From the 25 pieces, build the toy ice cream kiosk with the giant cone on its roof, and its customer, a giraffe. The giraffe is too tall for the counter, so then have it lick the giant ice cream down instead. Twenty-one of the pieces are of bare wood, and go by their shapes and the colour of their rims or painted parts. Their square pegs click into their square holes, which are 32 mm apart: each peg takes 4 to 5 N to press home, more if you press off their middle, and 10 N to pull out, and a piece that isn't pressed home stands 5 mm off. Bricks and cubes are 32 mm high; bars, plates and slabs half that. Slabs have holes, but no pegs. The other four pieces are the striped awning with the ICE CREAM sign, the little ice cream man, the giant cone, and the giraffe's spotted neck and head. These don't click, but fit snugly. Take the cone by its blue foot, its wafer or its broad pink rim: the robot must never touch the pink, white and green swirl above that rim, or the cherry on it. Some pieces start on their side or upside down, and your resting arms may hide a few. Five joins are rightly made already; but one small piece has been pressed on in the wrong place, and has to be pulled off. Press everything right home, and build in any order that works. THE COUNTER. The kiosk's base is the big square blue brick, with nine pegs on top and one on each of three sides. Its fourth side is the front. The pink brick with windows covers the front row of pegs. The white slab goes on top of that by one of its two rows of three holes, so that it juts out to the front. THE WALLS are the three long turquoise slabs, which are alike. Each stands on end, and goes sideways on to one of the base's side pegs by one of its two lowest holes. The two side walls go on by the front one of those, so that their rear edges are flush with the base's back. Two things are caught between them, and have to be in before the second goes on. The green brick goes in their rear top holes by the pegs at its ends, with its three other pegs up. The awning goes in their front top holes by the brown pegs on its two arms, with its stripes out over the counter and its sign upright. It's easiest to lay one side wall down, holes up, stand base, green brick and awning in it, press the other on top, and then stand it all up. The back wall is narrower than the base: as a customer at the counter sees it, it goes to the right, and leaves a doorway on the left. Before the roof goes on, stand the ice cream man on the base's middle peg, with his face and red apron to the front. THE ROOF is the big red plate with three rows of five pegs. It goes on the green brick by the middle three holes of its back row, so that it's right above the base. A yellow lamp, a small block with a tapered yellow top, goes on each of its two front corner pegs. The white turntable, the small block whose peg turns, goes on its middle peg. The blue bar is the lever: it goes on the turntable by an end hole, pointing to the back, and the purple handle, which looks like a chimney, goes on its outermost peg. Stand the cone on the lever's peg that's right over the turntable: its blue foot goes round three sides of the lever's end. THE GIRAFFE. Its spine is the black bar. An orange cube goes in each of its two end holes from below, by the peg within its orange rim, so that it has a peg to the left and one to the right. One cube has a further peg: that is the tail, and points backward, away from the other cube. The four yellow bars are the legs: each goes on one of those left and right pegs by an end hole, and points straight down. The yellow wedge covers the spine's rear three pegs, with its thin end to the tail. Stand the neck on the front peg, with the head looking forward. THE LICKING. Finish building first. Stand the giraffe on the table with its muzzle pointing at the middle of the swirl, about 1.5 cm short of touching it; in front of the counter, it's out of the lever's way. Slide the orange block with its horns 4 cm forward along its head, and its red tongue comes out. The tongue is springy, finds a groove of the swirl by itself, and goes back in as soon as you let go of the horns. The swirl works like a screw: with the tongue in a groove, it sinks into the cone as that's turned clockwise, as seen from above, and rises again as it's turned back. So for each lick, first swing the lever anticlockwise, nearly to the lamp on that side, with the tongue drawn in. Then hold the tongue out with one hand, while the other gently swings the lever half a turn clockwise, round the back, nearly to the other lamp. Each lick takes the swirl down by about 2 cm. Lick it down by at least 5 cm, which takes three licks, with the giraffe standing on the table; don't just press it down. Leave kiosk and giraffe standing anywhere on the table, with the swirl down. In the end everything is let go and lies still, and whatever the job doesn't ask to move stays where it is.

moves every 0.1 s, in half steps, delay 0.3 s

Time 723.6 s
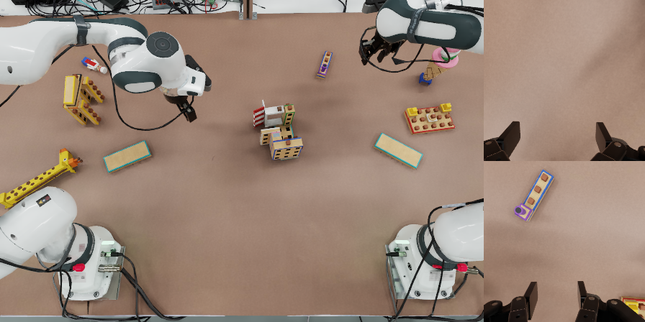C570 R599715418499600499597501523050e627602310 L439732380491599509562512422088e344621325

L470512504486508502500
L464514497486508504500
L452518491482508506500
L472512500488506502500
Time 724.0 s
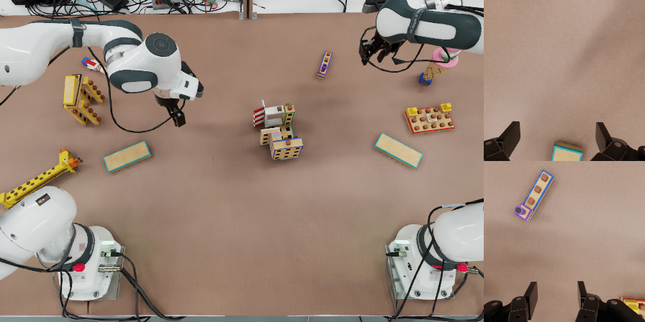C570 R599715418499600499597501523050e627602310 L428735377482598501557511419088e343622325

L470514498488506500500e490504498
L464514491488508502500e492500496
L452518485486510506500
L466510497490506504500
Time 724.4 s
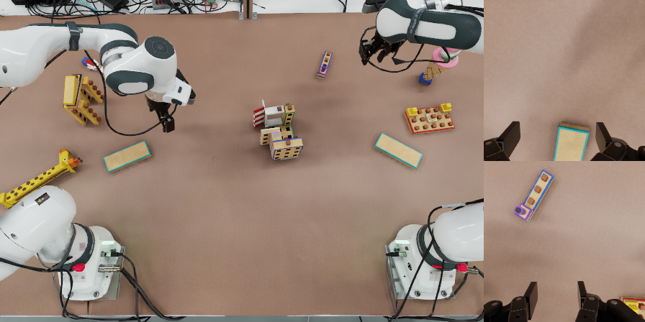C570 R599715418499600499597501523050e627602310 L419738372474596494554509416088e341622324

L464508495492506504500
L460508493492508506500
L448512485490510508500
L466508497494508504500
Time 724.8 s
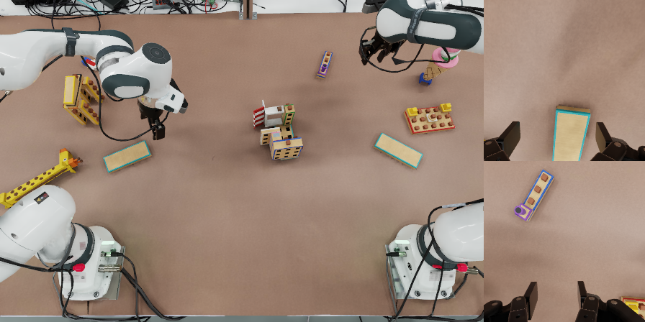C570 R599715418499600499597501523050e627602310 L410742366468594486551505414088e339622323

L464510493494508506500
L460512489492508508500
L454512483492510510500
L468510493496508506500e520478488
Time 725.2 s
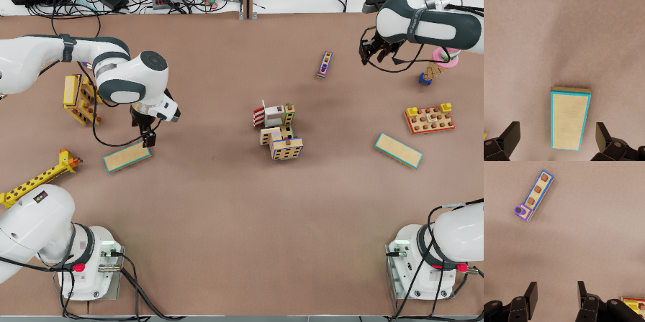C570 R599715418499600499597501523050e627602310 L401745360462591481548502413088e337622322

L474508500498506504500e518476484
L478508506502506502500
L482506508502506500500
L488506510504506498500
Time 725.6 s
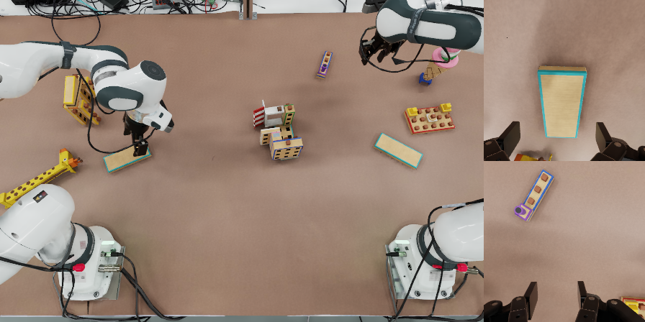C570 R599715418499600499597501523050e627602310 L393748353456586476546499411088e337622322

L494506516504504496500
L500508520506504494500
L506508526508504492500
L508510528508504492500
